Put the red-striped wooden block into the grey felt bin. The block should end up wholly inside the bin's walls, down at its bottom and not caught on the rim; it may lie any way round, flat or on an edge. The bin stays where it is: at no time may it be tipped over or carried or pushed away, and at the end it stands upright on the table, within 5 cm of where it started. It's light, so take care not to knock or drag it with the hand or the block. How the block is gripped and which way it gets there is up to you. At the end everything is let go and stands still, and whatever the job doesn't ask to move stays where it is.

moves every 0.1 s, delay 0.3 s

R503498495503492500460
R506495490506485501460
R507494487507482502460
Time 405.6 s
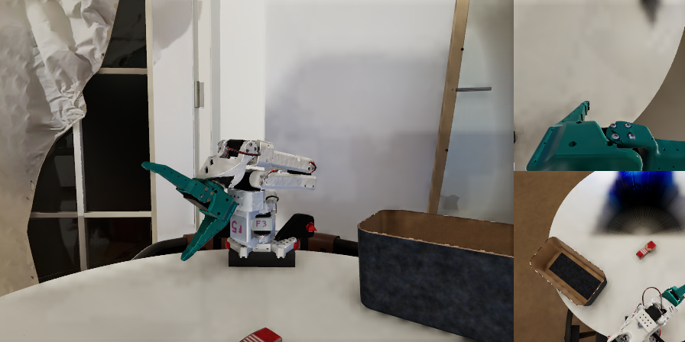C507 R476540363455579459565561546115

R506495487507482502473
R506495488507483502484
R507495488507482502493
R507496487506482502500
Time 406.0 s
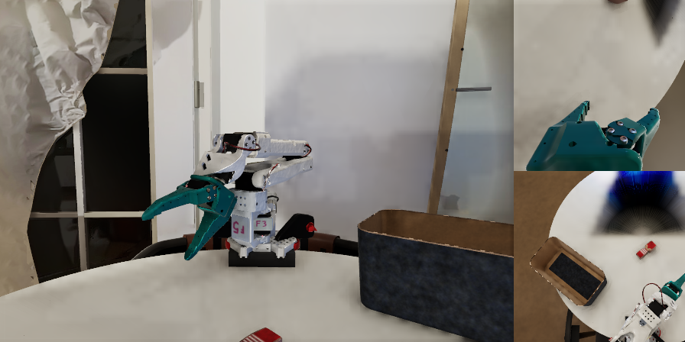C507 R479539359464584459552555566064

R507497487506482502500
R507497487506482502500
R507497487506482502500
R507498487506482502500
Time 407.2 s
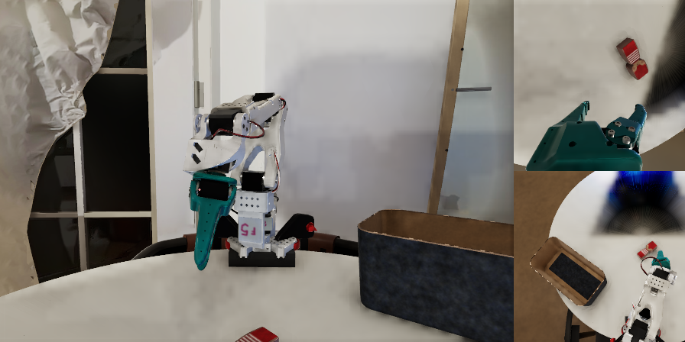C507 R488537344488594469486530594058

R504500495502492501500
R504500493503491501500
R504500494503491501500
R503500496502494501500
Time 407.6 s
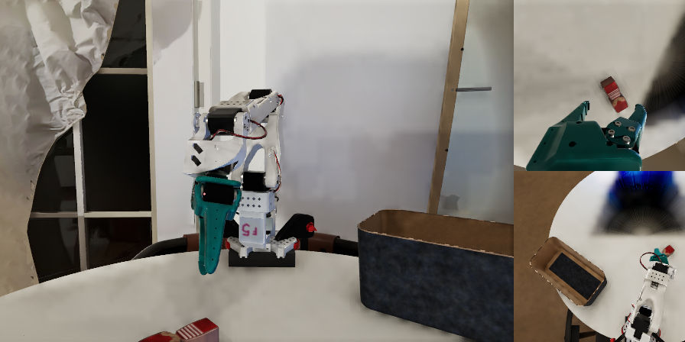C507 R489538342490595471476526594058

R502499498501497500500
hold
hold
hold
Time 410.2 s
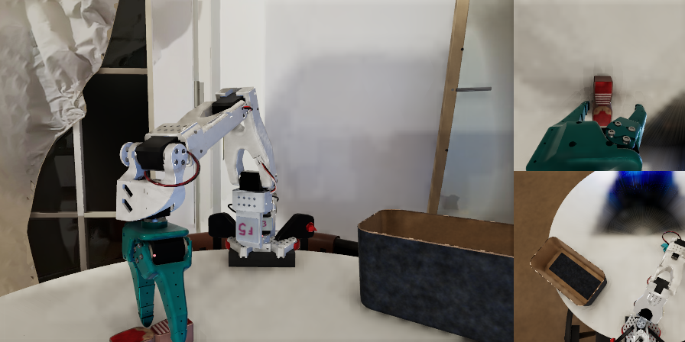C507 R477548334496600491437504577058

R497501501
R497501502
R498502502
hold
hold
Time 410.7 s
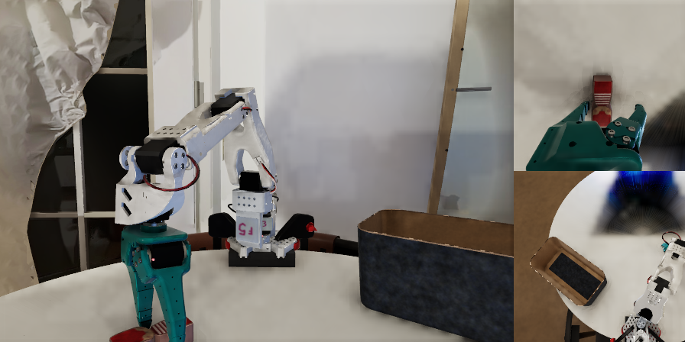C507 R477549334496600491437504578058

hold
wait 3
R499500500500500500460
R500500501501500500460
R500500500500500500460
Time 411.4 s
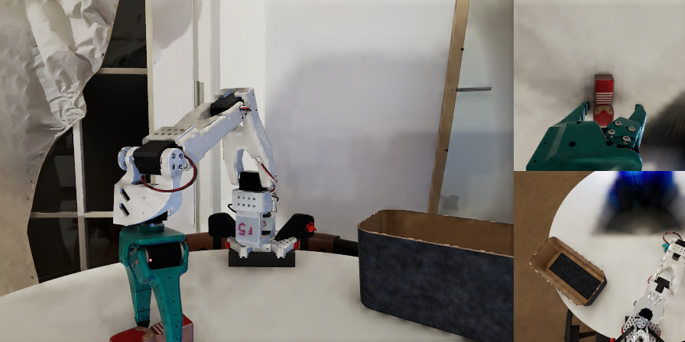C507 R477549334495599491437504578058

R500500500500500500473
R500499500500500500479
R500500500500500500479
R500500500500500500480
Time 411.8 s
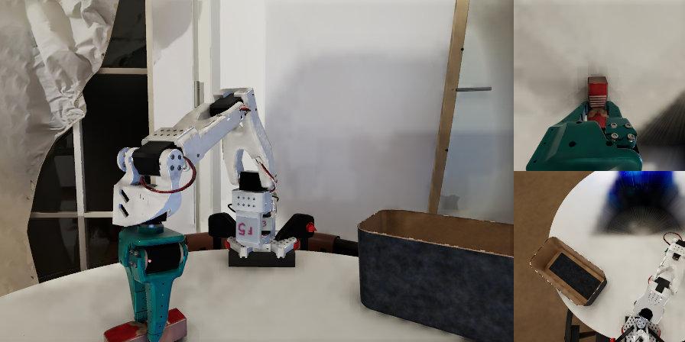C507 R476549334496600492438504578021

R510479502499503500490
R519459504496506500490
R528452505493510501490
R537457507493513498490
R540459507492512497490
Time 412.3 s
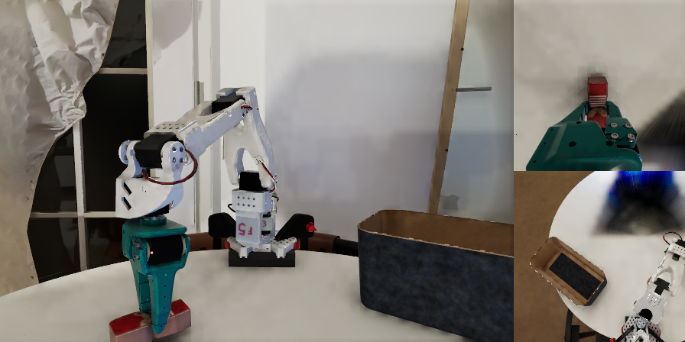C507 R479541335495599490443506582021

R541460507491509496490
R524477504494504498490
R506492500497500500490
R501497499
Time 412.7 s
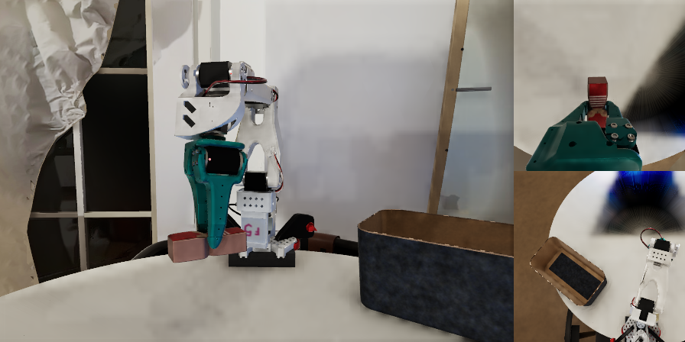C507 R496524339497598482461515591021

R501497499
R501498499
R501498500
hold
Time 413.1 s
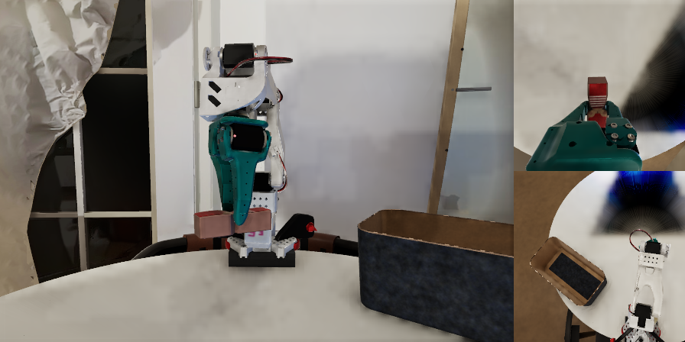C507 R497523339497598481460517590021

R515497504499495499490
R530495507499491498490
R535496509500489498490
R520500507501493499490
R520498506500493499490
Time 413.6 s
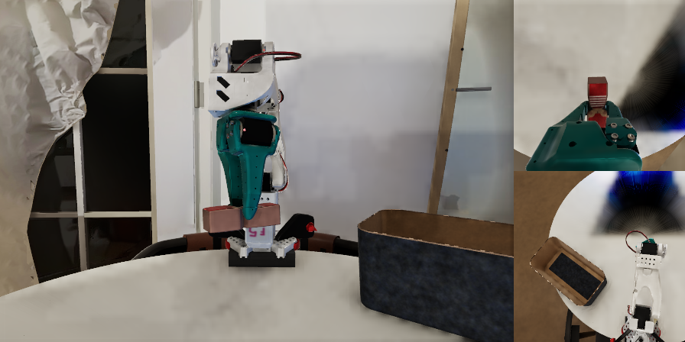C507 R503521340499597477456520587021

R529496507499490498490
R532494507497488497490
R532495508498489497490
R533496509499488497490
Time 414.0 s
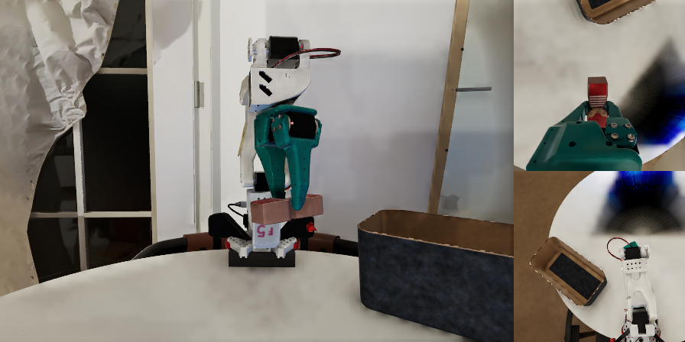C507 R514520342504597478445521581021

R535495508498487497490
R534496508499489497490
R535497508500491497490
R535498508501491497490
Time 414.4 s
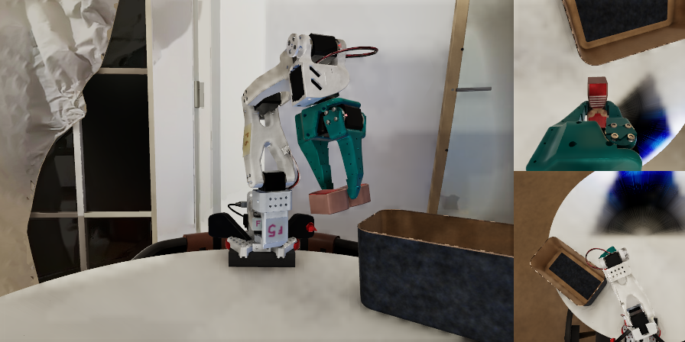C507 R528517346514596475433528569021

R520499504500494498490
R520502505501496499490
R530503507502495498490
R536504508502493498490
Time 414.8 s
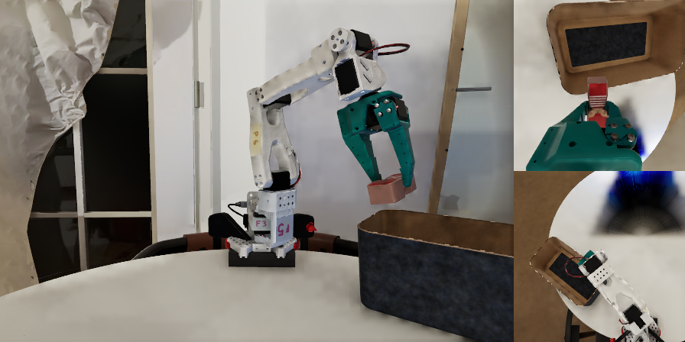C507 R540516349520595477427530561021

R521502504500496498490
R515512504503498503490
R519524505507498507490
R519525505506497507490
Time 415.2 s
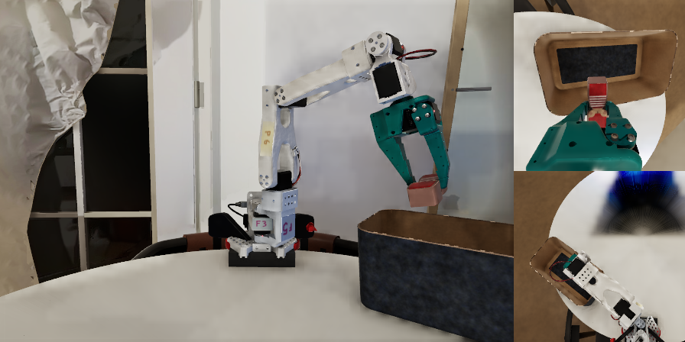C507 R551517351523595481424530557021

R510525502504499505490
R504532502504499506490
R501534503504499507490
R499525503504499505490
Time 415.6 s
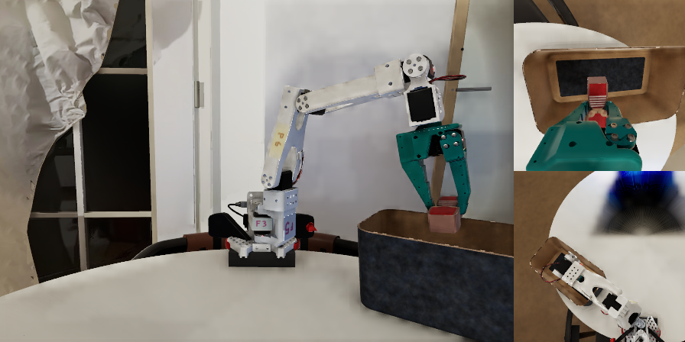C507 R558527352517598489421520558021

R499519502502499503490
R499520502
R498521502502500503490
R498516502
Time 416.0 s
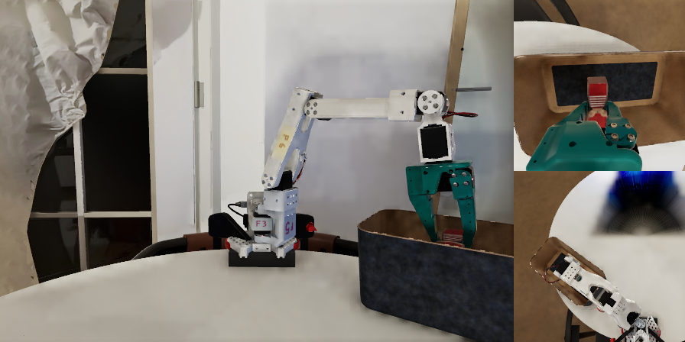C507 R558535352512599492420515558021

R498513502
R498512501
R498511501
R498510502
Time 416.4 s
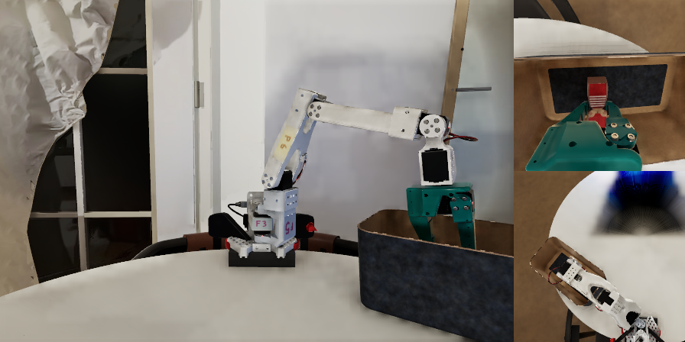C507 R558541352511599493420513558021

R498510502501500502490
R498511501502500503490
R498507501
R499503501
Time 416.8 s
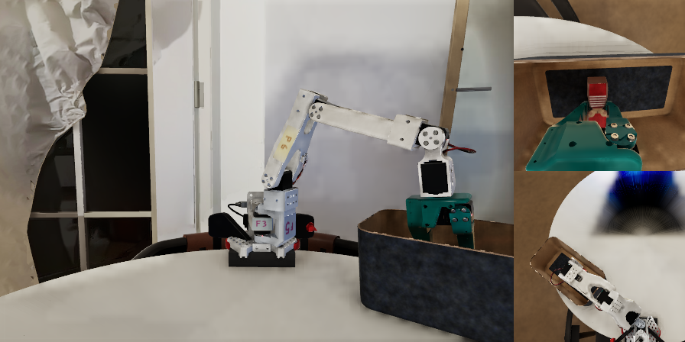C507 R558545353509599494420511558021

R500502500
hold
R499502501
R499502501
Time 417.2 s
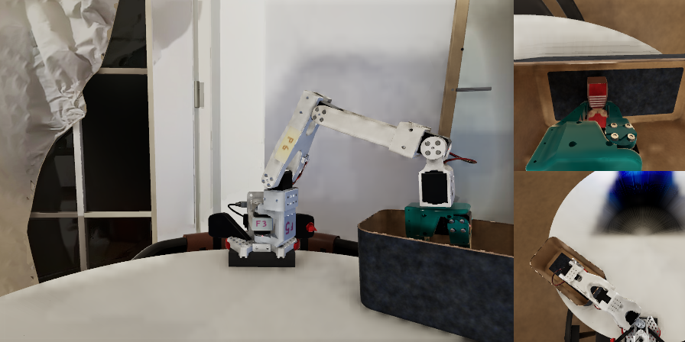C507 R557547353507600495419509559021

hold
hold
R499499501500500500518
R498497501499500499518
R498477501497500495515
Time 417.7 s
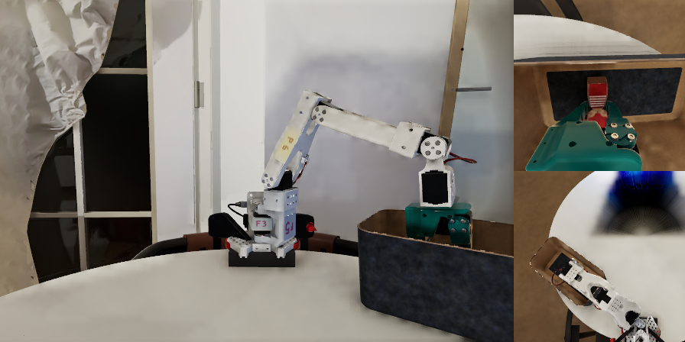C507 R558546353508600494419510558021

R499456499494501492500
R495449496494503491500
R491452493494505491500
R486455485493509490500
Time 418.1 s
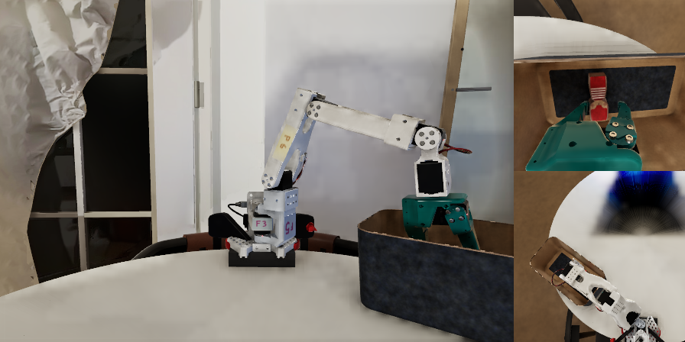C507 R557539353513599491420515558037

R481462479493513491500
R479468475493515492500
R479471473493515493500
R487484484496509496500
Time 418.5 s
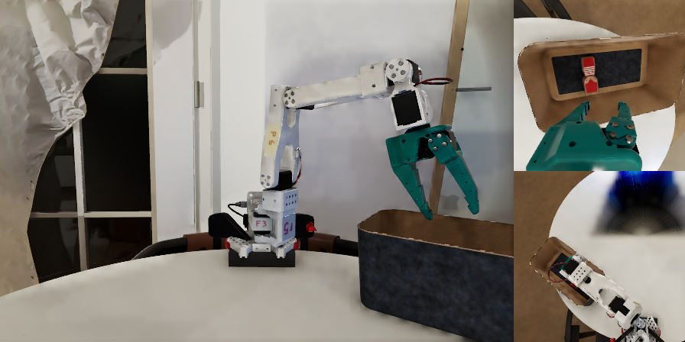C507 R552521348523595481429530564037

R497495495
hold
hold
hold
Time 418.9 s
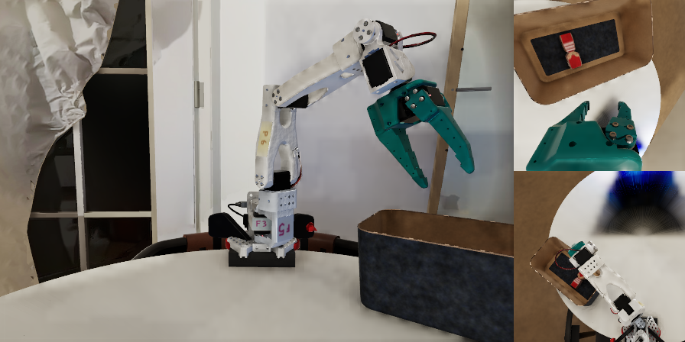C507 R547513342527592471441540570037

hold
hold
hold
hold
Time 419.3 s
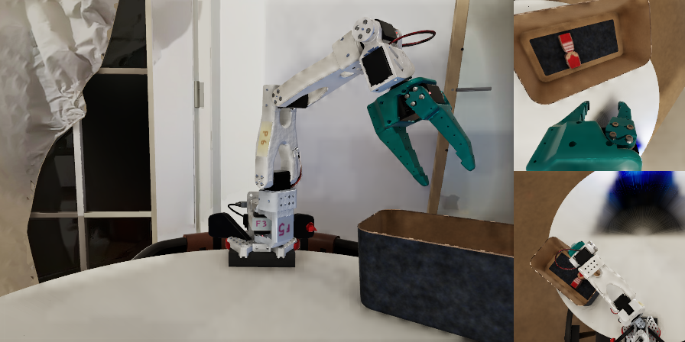C507 R547513342527592470441540570037

hold
hold
hold
hold
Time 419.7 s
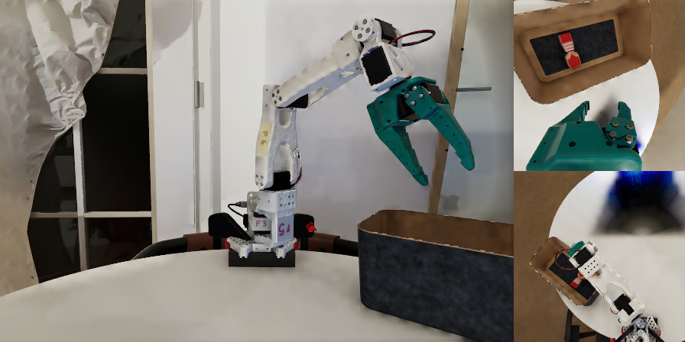C507 R547513341527592470441540570037

hold
hold
hold
hold
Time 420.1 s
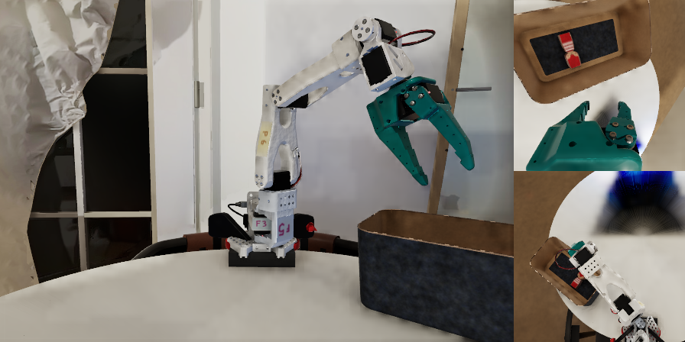C507 R547513341527592470441540570037

done
